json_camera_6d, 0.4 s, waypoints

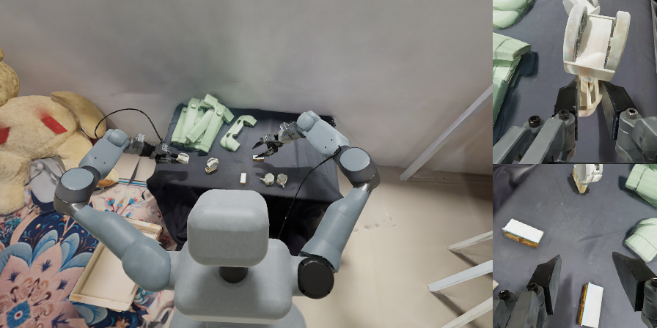R 43 -55 1262, -74 39 55, -25 -92 31, 48. L -316 -16 1265, 77 27 57, 1 90 -44, 19. Camera 1115, 0 -57 -82
{"right": {"position": [0.043, -0.055, 1.262], "rotation": [-0.627, -0.088, -0.774, -0.253, -0.917, 0.309], "gripper": 0.048}, "left": {"position": [-0.316, -0.016, 1.265], "rotation": [0.635, -0.342, -0.693, 0.007, 0.899, -0.437], "gripper": 0.019}}

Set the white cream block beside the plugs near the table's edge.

{"right": {"position": [0.071, -0.065, 1.291], "rotation": [-0.655, -0.246, -0.714, -0.141, -0.889, 0.435], "gripper": 0.048}, "left": {"position": [-0.332, 0.006, 1.305], "rotation": [0.586, -0.537, -0.607, 0.157, 0.810, -0.565], "gripper": 0.000}}
